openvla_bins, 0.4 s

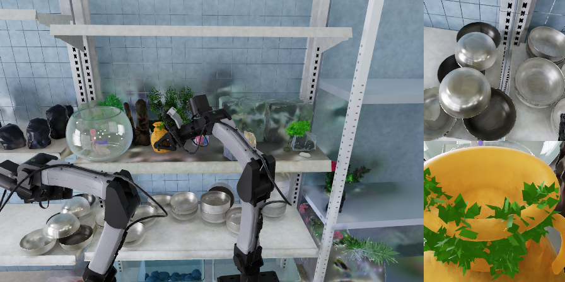R -183 2 1063, -91 32 26, 13 -37 92, 76. L -515 164 985, -12 19 98, 99 -8 14, 94. Camera 833, 1 -92 -38

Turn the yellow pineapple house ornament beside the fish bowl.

130 127 116 128 178 147 189 128 128 128 128 128 128 255
